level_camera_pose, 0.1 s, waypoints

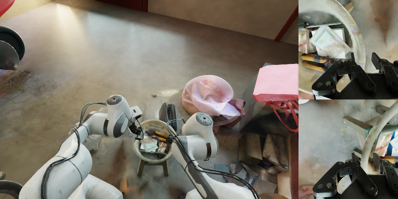R 176 843 365, -16 98 9, -94 -18 29, 44. L -66 845 438, 19 98 3, -94 18 30, 44. Camera 1134, 2 76 64, 100 -3 0
R544711341484598509406482529044 L483711359519598503406518530044

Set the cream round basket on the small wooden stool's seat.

R544703341484598509406482530044 L483704359520598503406518530044
